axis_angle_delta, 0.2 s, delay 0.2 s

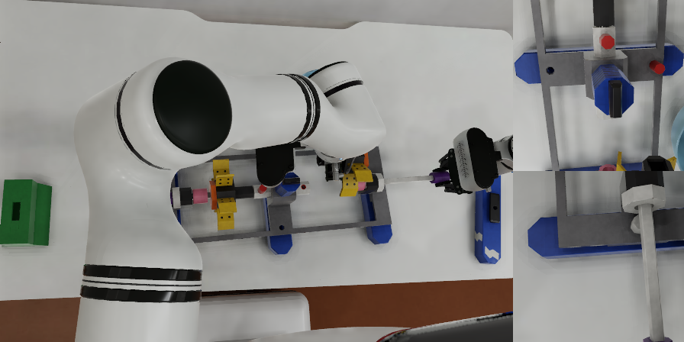R 330 -331 80, 0 8 -100, 100 6 1, 22. L 339 -60 188, 8 -31 -95, 100 3 7, 22. Camera 153 197 892, 23 -17 -96, -5 -98 17

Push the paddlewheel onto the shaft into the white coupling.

right position: 0.0 0.0 0.0; gripper: 0.0
left position: -2.5 -1.0 -3.2; rotation: -0.28 0.82 0.49 3.9; gripper: 0.0
